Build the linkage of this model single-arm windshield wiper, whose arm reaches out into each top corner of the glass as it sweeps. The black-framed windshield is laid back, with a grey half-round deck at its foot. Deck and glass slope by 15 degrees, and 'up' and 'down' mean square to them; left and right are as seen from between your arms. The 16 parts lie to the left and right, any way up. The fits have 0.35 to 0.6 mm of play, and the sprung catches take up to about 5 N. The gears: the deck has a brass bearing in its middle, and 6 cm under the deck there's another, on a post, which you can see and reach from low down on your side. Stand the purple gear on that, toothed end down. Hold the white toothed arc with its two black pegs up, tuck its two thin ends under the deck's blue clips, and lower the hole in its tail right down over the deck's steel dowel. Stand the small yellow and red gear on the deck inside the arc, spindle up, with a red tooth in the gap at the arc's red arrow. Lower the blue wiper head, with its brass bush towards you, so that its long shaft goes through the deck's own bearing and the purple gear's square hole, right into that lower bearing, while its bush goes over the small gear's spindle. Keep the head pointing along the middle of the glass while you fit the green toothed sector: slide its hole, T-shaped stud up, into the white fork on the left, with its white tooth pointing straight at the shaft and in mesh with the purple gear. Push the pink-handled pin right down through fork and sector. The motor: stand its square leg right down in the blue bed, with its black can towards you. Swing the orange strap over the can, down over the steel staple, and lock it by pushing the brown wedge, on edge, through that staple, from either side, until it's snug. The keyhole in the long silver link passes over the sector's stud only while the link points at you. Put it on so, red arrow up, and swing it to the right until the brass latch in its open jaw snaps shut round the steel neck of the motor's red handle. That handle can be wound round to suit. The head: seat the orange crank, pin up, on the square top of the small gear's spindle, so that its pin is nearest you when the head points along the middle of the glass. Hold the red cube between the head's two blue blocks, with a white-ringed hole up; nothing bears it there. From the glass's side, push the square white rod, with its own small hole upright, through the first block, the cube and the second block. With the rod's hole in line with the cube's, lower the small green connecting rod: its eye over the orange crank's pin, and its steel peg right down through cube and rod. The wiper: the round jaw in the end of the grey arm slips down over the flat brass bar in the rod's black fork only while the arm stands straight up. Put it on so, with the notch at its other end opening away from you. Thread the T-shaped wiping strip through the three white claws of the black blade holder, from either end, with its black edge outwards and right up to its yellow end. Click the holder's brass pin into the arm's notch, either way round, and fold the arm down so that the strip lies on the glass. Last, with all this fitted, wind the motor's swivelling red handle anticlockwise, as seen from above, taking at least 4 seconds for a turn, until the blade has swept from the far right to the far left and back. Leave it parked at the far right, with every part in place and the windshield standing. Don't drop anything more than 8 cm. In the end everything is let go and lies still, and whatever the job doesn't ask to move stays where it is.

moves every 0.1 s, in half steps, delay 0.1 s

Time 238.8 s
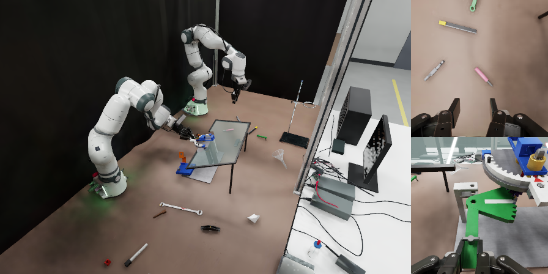C536 R482753584581549468462502407019e411634524 L557711646497600504455502411044e479609727

R513516513500492502490
R513516513500492502490
R513516513500492502490
R511516509498494502490
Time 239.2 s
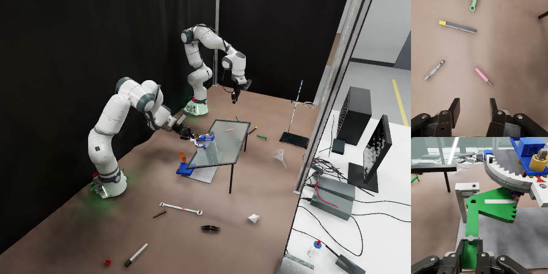C536 R483753584582549469464502407019e411635523 L557711646497600504455502411044e479609727

R508516505
R504512504
R501508506
R499502506
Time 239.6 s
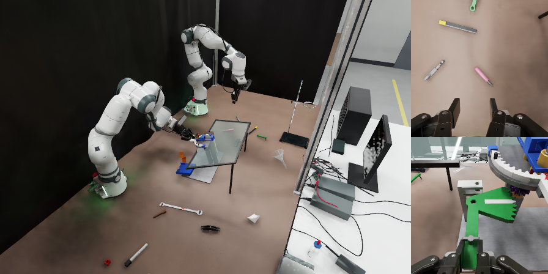C536 R484755585582549471465501406019e412636523 L557711646497600504455502411044e479609727

R500498504
R498496502
R496496500
R496496500
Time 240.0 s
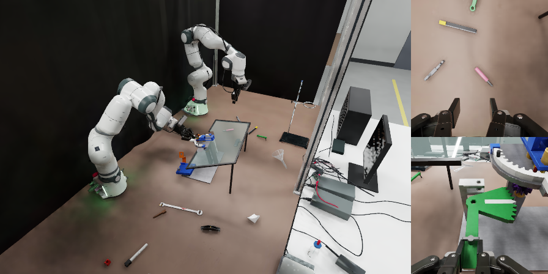C536 R484756585582549471466501406019e413636524 L557711646497600504455502411044e479609727

R496496500
R498496498
R498496498
R498496496
R498496496
R505496494
R511496493
R515496491
R515498491
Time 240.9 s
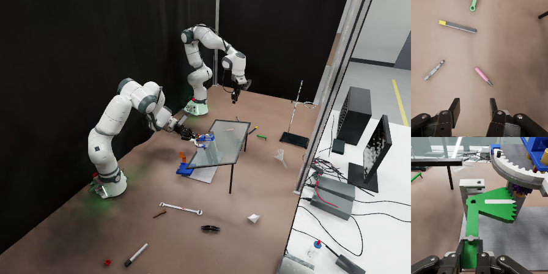C536 R484756585582549471466501406019e413636524 L557711646497600504455502411044e479609727

R515498493
R512498497
R510498499
R508498499
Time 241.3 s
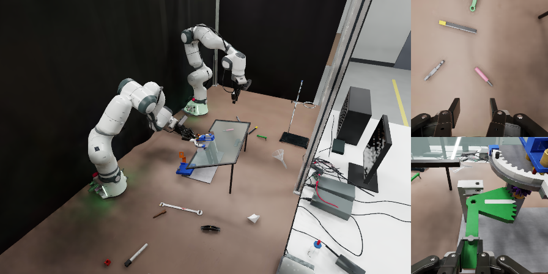C536 R485755584582549470465501406019e413636523 L557711646497600504455502411044e479609727

R508498499
R508498499
R506500499
hold
hold
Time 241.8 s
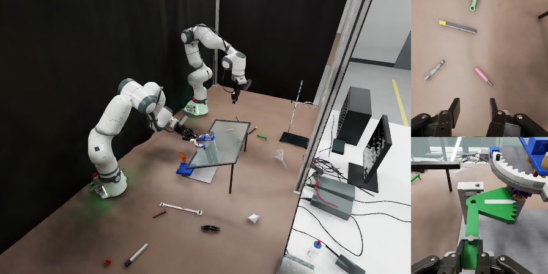C536 R486755584582549470465501406019e413636523 L557711646497600504455502411044e479609727

hold
hold
hold
hold
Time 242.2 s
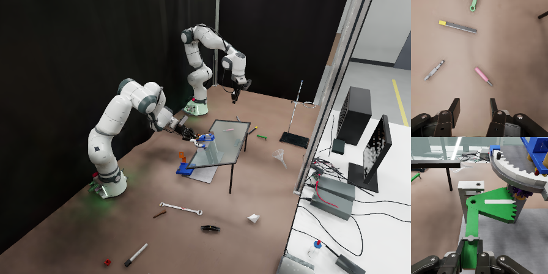C536 R486756584582549470466501406019e413636523 L557711646497600504455502411044e479609727

hold
R500498500498498500490
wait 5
R500498498
R504498496
R506496497
R509496495
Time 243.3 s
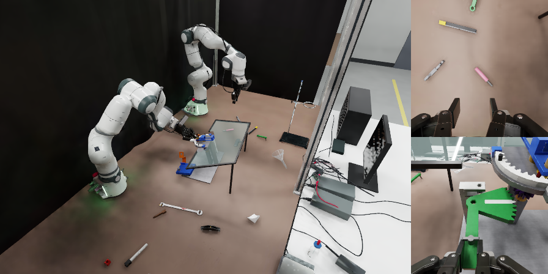C536 R486755584582549471466500406019e413636523 L557711646497600504455502411044e479609727

R509496495
R511496495
R512494495
R514494495
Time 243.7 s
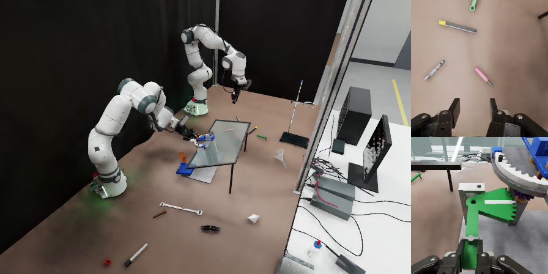C536 R487755584582549471466500406019e413636523 L557711646497600504455502411044e479609727

R514494495
R512494495
R510496497
R506498501
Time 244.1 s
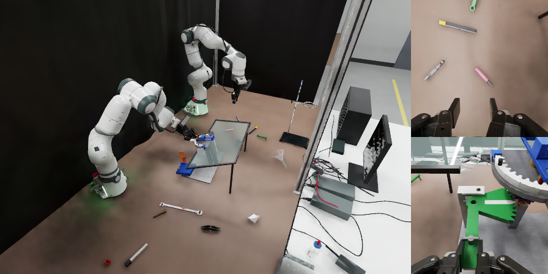C536 R489754583582549471466500406019e413636522 L557711646497600504455502411044e479609727

R504498500
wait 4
R506498501
R510496499
R514496497
R514496495
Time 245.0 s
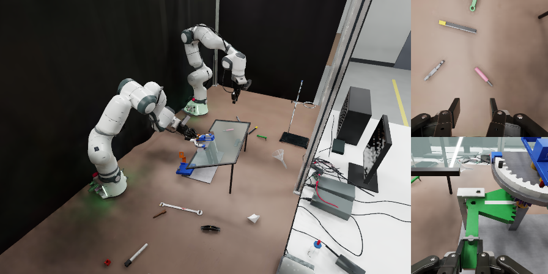C536 R490754583582549471466500406019e413636521 L557711646497600504455502411044e479609727

R514496495
R514496495
R517496494
R521494492
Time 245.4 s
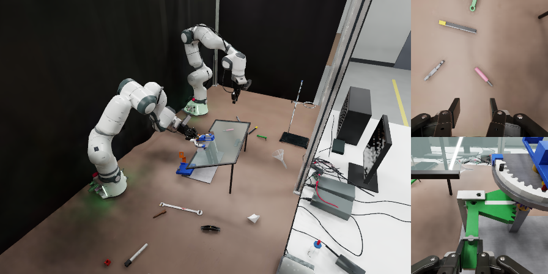C536 R492753582582549471466500406019e414636521 L557711646497600504455502411044e479609727

R521494492
R519494492
R519494492
R517494492
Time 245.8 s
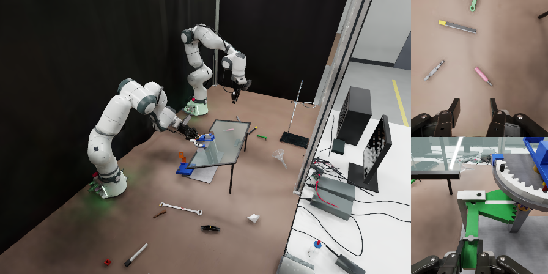C536 R492753582582550471467500406019e414635521 L557711646497600504455502411044e479609727

R517494492
R517494494
R517494494
R517494494
R515494493
R515494493
R515494493
R517494494
R519494492
R519494492
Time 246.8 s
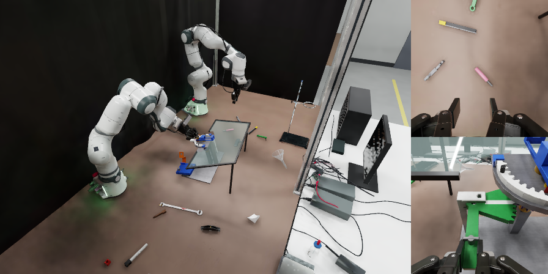C536 R493753582582550471467500406019e414635520 L557711646497600504455502411044e479609727

R519494492
R515494493
R511496493
R511496495
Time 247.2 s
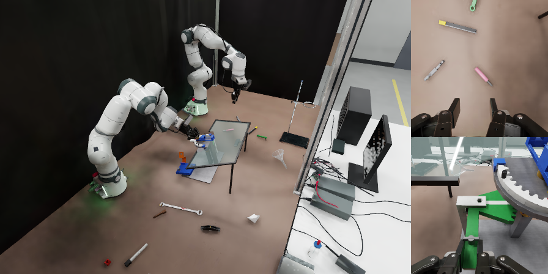C536 R495753581582549471467500406019e414635520 L557711646497600504455502411044e479609727

R511496493
R511496493
R509496495
R509496495
R507496495
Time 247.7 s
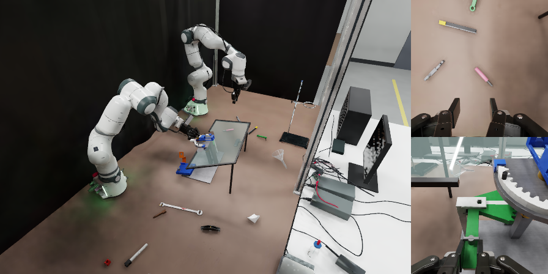C536 R496753581582549471467500406019e414635520 L557711646497600504455502411044e479609727

R507496495
R505496494
R504498496
hold
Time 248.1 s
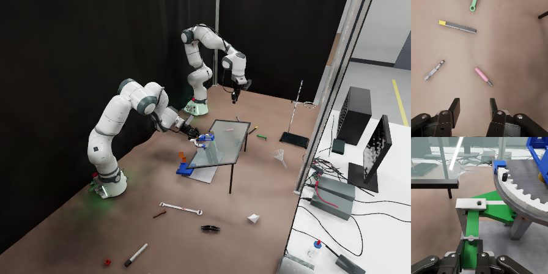C536 R496752581582549471467500406019e414635519 L557711646497600504455502411044e479609727

hold
hold
hold
hold
hold
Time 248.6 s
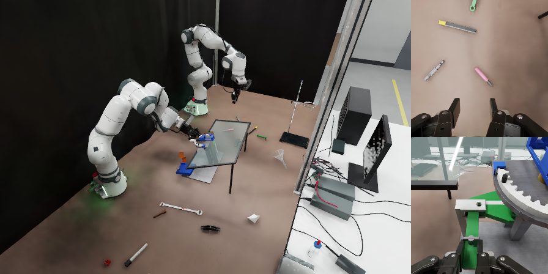C536 R497752580582549471466500406019e414635519 L557711646497600504455502411044e479609727

hold
R496500500
R494500501
R490500503
R488502503
R486502505
R484504505
R481504506
R477504508
R475506508
R475506508
R475506508
R475506508
R475506508
R475506508
R475506508
R475506508
R475506508
R473506510
R469508511
R467508511
R463510513
R459510514
R456512516
R452512516
R450514518
R450514519
